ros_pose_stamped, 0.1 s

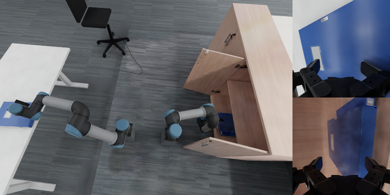R 279 -921 122, 0 -92 -40, 0 40 -92, 85. L -23 1127 737, 7 62 -78, -9 -77 -63, 85. Camera -269 -6 1855, 41 4 -91, 11 -99 0
right_pose: {position: {x: 0.2786, y: -0.9211, z: 0.1215}, orientation: {x: 0.001, y: -0.836, z: 0.549, w: 0.000}}
right_gripper: {position: 0.0845}
left_pose: {position: {x: -0.0232, y: 1.1272, z: 0.7365}, orientation: {x: -0.942, y: 0.054, z: -0.019, w: 0.331}}
left_gripper: {position: 0.0846}

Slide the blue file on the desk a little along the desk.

right_pose: {position: {x: 0.2784, y: -0.9209, z: 0.1214}, orientation: {x: 0.001, y: -0.836, z: 0.549, w: 0.000}}
right_gripper: {position: 0.0850}
left_pose: {position: {x: -0.0209, y: 1.1130, z: 0.7397}, orientation: {x: -0.941, y: 0.055, z: -0.018, w: 0.333}}
left_gripper: {position: 0.0850}
